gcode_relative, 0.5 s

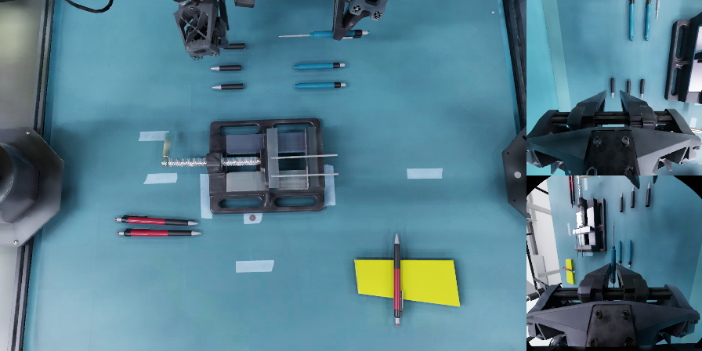R 223 -98 126, -48 33 -81, 86 1 -51, 9. L 260 92 50, 0 -34 -94, -100 0 0, 27. Camera -156 1 782, 22 3 -98, -1 -100 -4

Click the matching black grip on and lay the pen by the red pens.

T1 G91 G1 X0.0 Y0.0 Z0.0 A0.0 B0.0 C0.0 S0.0
T2 G91 G1 X3.9 Y-3.7 Z-10.0 A-0.1 B-0.1 C2.0 S27.0
